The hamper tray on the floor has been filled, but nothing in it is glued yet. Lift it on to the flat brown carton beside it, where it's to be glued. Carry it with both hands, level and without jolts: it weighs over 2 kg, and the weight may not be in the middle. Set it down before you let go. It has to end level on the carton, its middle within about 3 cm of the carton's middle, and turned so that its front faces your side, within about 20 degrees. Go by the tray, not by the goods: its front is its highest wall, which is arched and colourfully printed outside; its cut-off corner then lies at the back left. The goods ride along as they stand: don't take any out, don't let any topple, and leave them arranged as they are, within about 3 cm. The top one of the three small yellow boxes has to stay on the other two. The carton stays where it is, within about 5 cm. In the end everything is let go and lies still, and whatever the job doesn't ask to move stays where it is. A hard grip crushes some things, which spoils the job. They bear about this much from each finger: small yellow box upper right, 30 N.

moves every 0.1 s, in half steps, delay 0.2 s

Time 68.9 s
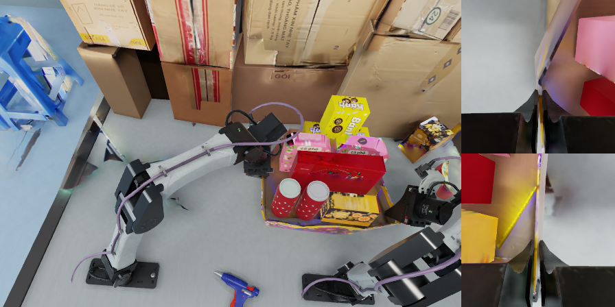C559 R617693317470577556594535503004 L533693347534590527594468487004

R496534482488500501496 L500538484490498501497
R496534482488500501496 L500536484490498501497
R496534482488500501496 L500536484490498501497
R496532480486502502496 L500534484490498501497
R496526480486502502496 L500532484490498501497
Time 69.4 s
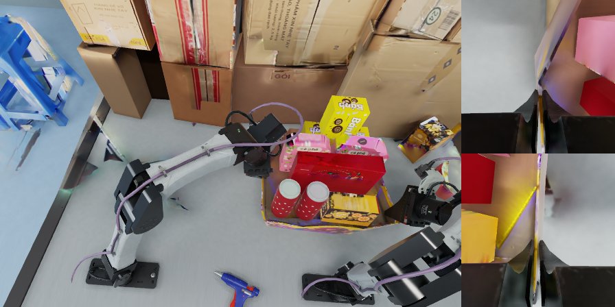C559 R618694318470576557594535504005 L533694347535590527594468487004

R498516482486502502496 L500526484490498501497
R498508486488504501495 L500518486490498501497
R501506488490504501495 L501516488492498501497
R501504488490504501495 L501516488492498501497
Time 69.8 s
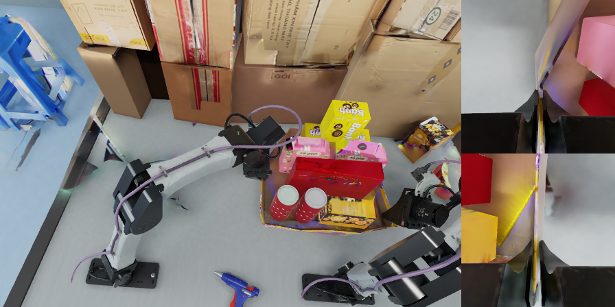C559 R617697317469577555594535504005 L533695347535590527594467488004

R501504488490504501495 L501516488492498503497
R499504488490504501495 L499516490492498503497
R501504488490504501495 L499516492492498503497
R501504488492504501495 L497516492492498503497
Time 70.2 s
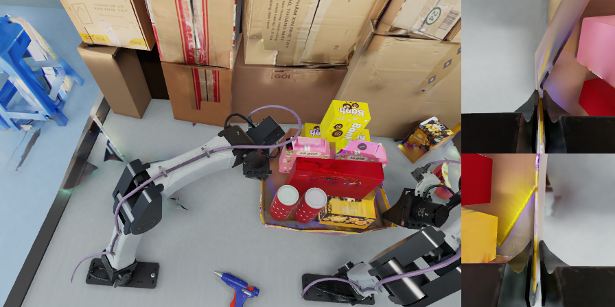C559 R617697317469577555594535504005 L533695347535590527594467488004

R499504490492502501495 L499516492492498503497
R499504490492502501495 L497514492492498503497
R499504490492502501495 L497514492492498503497
R499504490492502501495 L497514492492498503497
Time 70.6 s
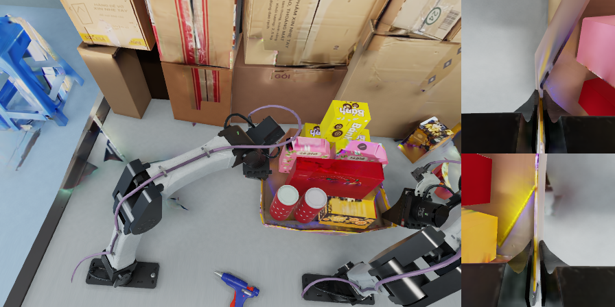C559 R617697317469578555594535503005 L533695347535590526594467488004

R499504490494502501495 L499514492494498503497
R497502492 L499514492494498503497
R497502492 L497514494494498503497
R497502492 L497514494494498503497
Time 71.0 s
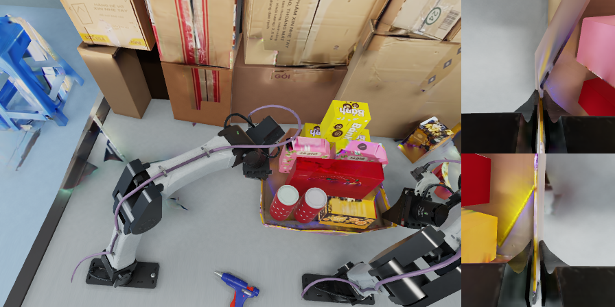C559 R617697317469578554594535503005 L533695347535590526594467488004

R497502492 L497514494494498503497
R497502492 L497512494497498504497
R497502492 L497512494
R497502492 L497512494
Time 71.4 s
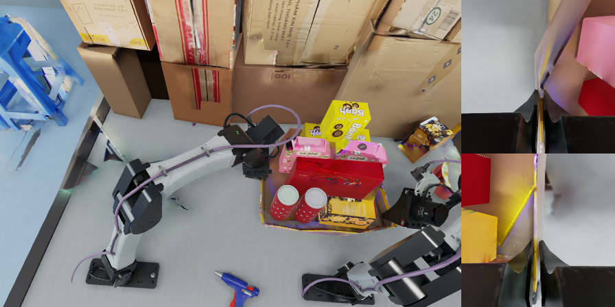C559 R617697317469578554594535502005 L533695347536590526593466488004

R497502492 L497512494
R497502492 L497512494
R497502494 L497512494
R497502494 L497512494
R497506494500500500521 L496510499498500502523
R498510496504500500521 L496506500500502500523
R504508503508496497520 L488502503506506503521
R526500527522490485505 L474488519519508508505
R534488530524488483505 L465470530525508509505
R542476531524486483500 L456456534528508511500
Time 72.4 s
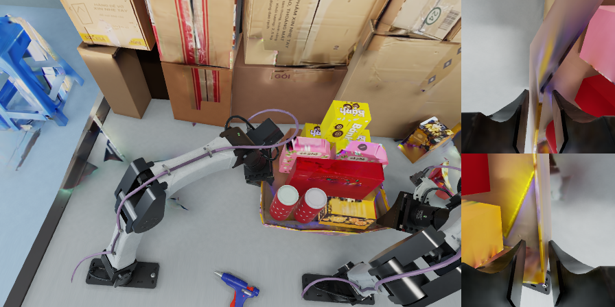C559 R614698312467581548591541493029 L535699343539591516592461496029

R550450532524484481500 L448430533530508512500
R561430537528484478500 L438406534530508512500
R570408544537484473510 L426372537536506512511
R560430545539482473510 L432380539537506509511
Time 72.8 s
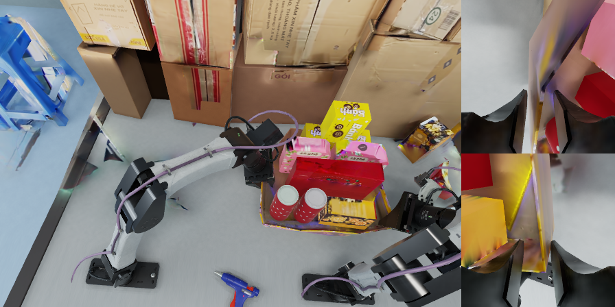C559 R616693310465582546589545488031 L534698342539591513592461496031

R558424545543482475506 L423368532544506511506
R560416549551484476509 L413362531550504512509
R561430553551484474509 L419382532548504514508
R555420554556486477505 L410374535556500515505
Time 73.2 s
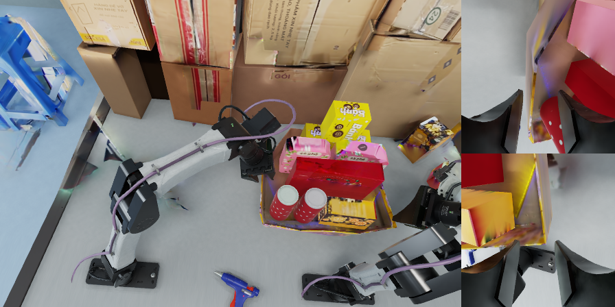C559 R622682309468581548590543487044 L532686343541590516591459497045

R540420549557486485506 L404380540559498517507
R544412549559488487506 L398382541562496516507
R527422543551486492500 L402390540559496517500
R505436542544486495500 L404404538553498518500
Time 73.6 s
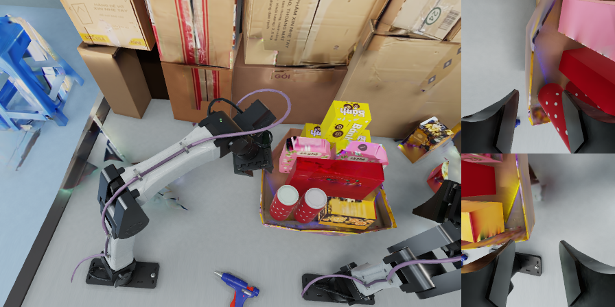C559 R634674311479577560593535488055 L527675344542587525591458496056

R485450538536482500500 L414432537545500523500
R478460533532482502500 L424450536541500523500
R474464531531482502500 L430454535539502523500
R476466531529482503500 L432452535539502521500
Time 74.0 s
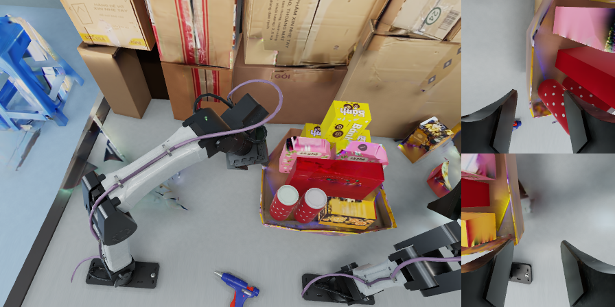C559 R637670313482574565594532489055 L524669344543585532590457495056

R476466531528482501500 L433454532539502521500
R476466531528482501500 L433452532539502521500
R473470527526482501500 L439454532536502518500
R473474524523484503500 L449462530532502516500
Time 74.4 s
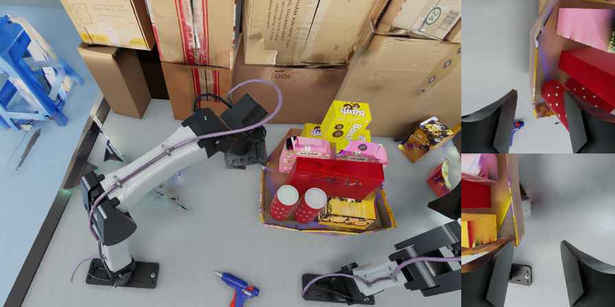C559 R638669314482572567595532491055 L522668345541585534591459494056

R472480518517488506500 L463476531526500515500
R471484514511490509500 L477494527520500516500
R472490505505494511500 L485504522514500512500
R474494501502498514500 L490508515509498509500
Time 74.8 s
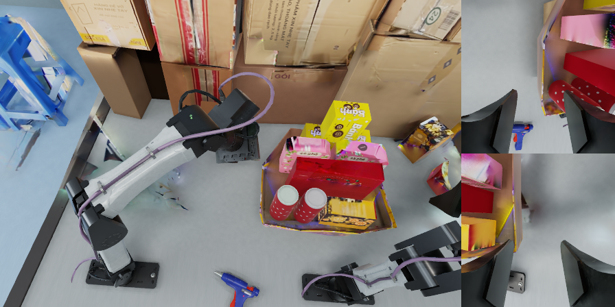C559 R638666316481567572596528499055 L516662346539582542592462488056

R473498497498498514500 L497506510505498505500
R473498493496500515500 L501506506
R473500491496500515500 L502506502
R475500491496500515500 L504506500
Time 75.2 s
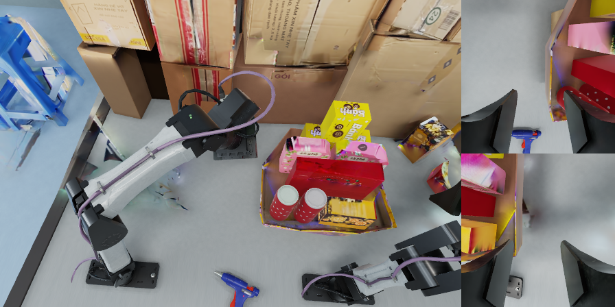C559 R638666318480565574596528501055 L515662348535582546593467487056

R475500491494500515500 L506506499
R474500489494502515500 L506506499
R474500489494502515500 L506506499
R475500491494500515500 L506506499
R475500491494500515500 L506506499
R475500491494500515500 L504506500
R474500489494502513500 L504506500
R475500491494500515500 L504506500
R475500491494500513500 L504506500
R474500489494500513500 L504504501
R474500489494502513500 L504504501
R474500489494502513500
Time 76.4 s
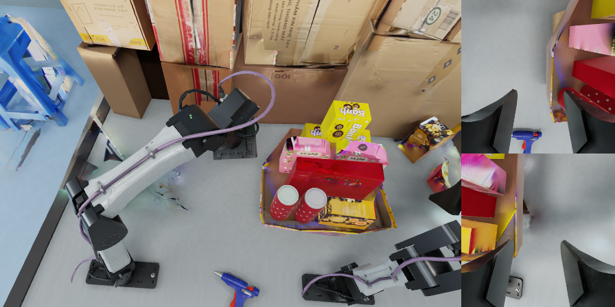C559 R638666318480564574596528502055 L515662348535582546594467487056

R476500489496500513500
R476500489496500513500
R476500489496500513500
R474500489496500513500
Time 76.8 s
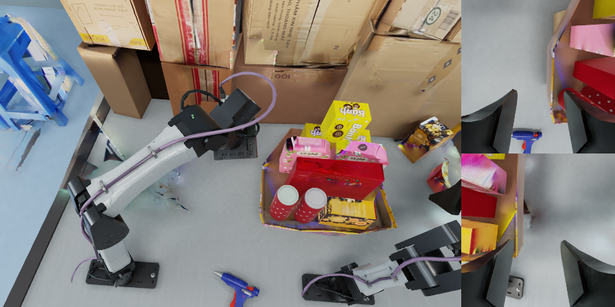C559 R638666318480564574596528501055 L515663349534582546594468488056

R475500491496500513500
R475500491496500513500
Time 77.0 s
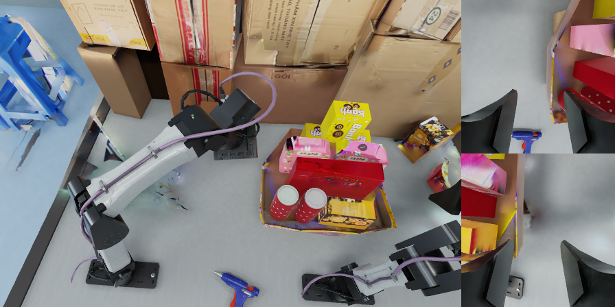C559 R638666318480564574596528501055 L515663349534582546594467488056

done
